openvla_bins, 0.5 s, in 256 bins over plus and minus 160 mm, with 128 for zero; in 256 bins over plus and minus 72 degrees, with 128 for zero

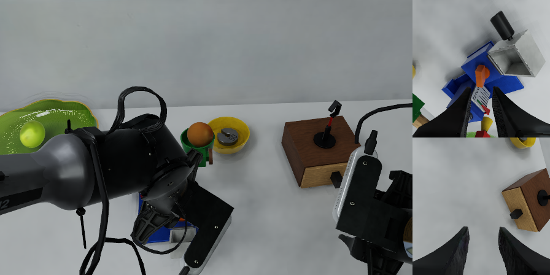R 201 118 472, -16 12 98, 35 -92 17, 34. L -49 106 531, 1 39 92, -53 78 -33, 23. Camera 540, -3 -69 -72

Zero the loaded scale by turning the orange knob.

128 128 128 128 128 128 93 75 162 131 131 126 97 87
